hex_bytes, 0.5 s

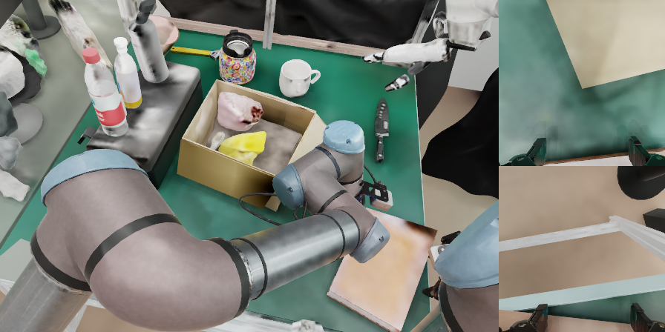R 428 874 389, -30 95 12, -37 0 -93, 88. L 256 877 487, 20 97 -15, 61 0 79, 87. Camera 888, 3 78 62, 100 -3 0

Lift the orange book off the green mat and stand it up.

7C08BD81E8BF811A130008238DB7F28967F3A2000E
